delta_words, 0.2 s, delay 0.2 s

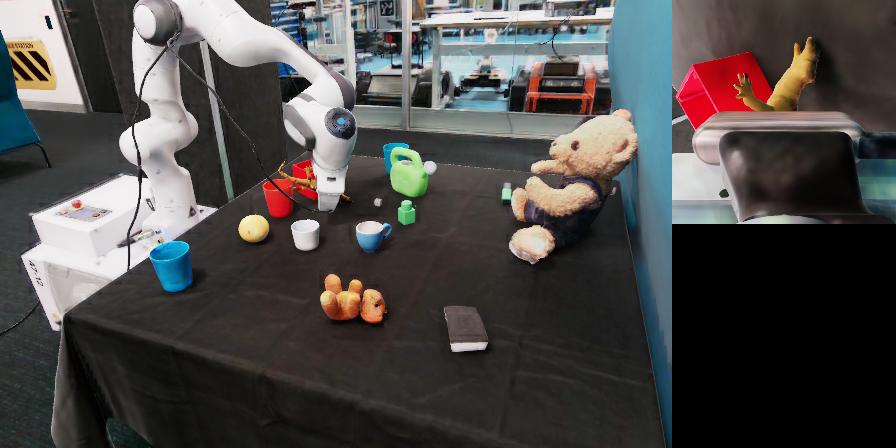R -64 467 1126, -20 75 64, -1 65 -76, 53. Camera 542, -3 46 89, 100 7 0

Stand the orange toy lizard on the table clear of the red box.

R left 5 down 19 away 18 tipnear 1 tipright 1 open 1
